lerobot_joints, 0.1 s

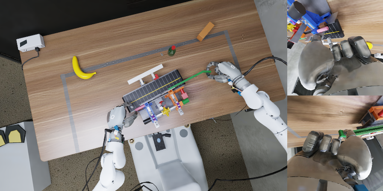R joints -73 -62 0 -109 0 -7 9, 538 -297 115, 18 49 -86, -93 36 1, 7, tips -56 -156 226, -55 -169 225, -28 -145 132, -7 -147 129, 13 -153 122. L joints 67 68 14 -145 -7 47 0, 450 132 155, 2 -49 -87, 93 33 -16, 20, tips -65 152 216, -65 181 218, -33 152 123, -12 154 120, 8 159 113. Camera 404 98 1133, 10 -3 -99, -28 -96 0
{"right_j1.pos": -72.7, "right_j2.pos": -61.9, "right_j3.pos": 0.1, "right_j4.pos": -108.5, "right_j5.pos": 0.0, "right_j6.pos": -7.4, "right_j7.pos": 9.5, "right_grip.pos": 7, "right_thumb_x.pos": -56.0, "right_thumb_y.pos": -155.8, "right_thumb_z.pos": 225.8, "right_index_x.pos": -55.2, "right_index_y.pos": -168.6, "right_index_z.pos": 224.9, "right_middle_x.pos": -28.2, "right_middle_y.pos": -145.3, "right_middle_z.pos": 131.9, "right_ring_x.pos": -7.1, "right_ring_y.pos": -146.8, "right_ring_z.pos": 129.0, "right_little_x.pos": 12.7, "right_little_y.pos": -152.8, "right_little_z.pos": 121.9, "left_j1.pos": 67.2, "left_j2.pos": 68.1, "left_j3.pos": 13.5, "left_j4.pos": -145.2, "left_j5.pos": -6.7, "left_j6.pos": 47.5, "left_j7.pos": -0.2, "left_grip.pos": 21, "left_thumb_x.pos": -65.1, "left_thumb_y.pos": 151.8, "left_thumb_z.pos": 216.3, "left_index_x.pos": -65.2, "left_index_y.pos": 180.7, "left_index_z.pos": 217.7, "left_middle_x.pos": -32.6, "left_middle_y.pos": 151.7, "left_middle_z.pos": 122.7, "left_ring_x.pos": -11.7, "left_ring_y.pos": 153.7, "left_ring_z.pos": 120.4, "left_little_x.pos": 8.2, "left_little_y.pos": 159.4, "left_little_z.pos": 113.2}

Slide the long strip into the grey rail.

{"right_j1.pos": -72.8, "right_j2.pos": -61.6, "right_j3.pos": -0.5, "right_j4.pos": -110.5, "right_j5.pos": -0.4, "right_j6.pos": -9.2, "right_j7.pos": 9.0, "right_grip.pos": 0, "right_thumb_x.pos": -56.4, "right_thumb_y.pos": -155.0, "right_thumb_z.pos": 226.1, "right_index_x.pos": -55.1, "right_index_y.pos": -168.4, "right_index_z.pos": 224.8, "right_middle_x.pos": -28.2, "right_middle_y.pos": -145.3, "right_middle_z.pos": 131.9, "right_ring_x.pos": -7.1, "right_ring_y.pos": -146.8, "right_ring_z.pos": 129.0, "right_little_x.pos": 12.7, "right_little_y.pos": -152.8, "right_little_z.pos": 121.9, "left_j1.pos": 67.2, "left_j2.pos": 68.1, "left_j3.pos": 13.5, "left_j4.pos": -145.2, "left_j5.pos": -6.7, "left_j6.pos": 47.5, "left_j7.pos": -0.2, "left_grip.pos": 23, "left_thumb_x.pos": -65.1, "left_thumb_y.pos": 151.9, "left_thumb_z.pos": 216.3, "left_index_x.pos": -65.1, "left_index_y.pos": 180.5, "left_index_z.pos": 217.6, "left_middle_x.pos": -32.7, "left_middle_y.pos": 151.8, "left_middle_z.pos": 122.5, "left_ring_x.pos": -11.7, "left_ring_y.pos": 153.7, "left_ring_z.pos": 120.4, "left_little_x.pos": 8.2, "left_little_y.pos": 159.4, "left_little_z.pos": 113.2}
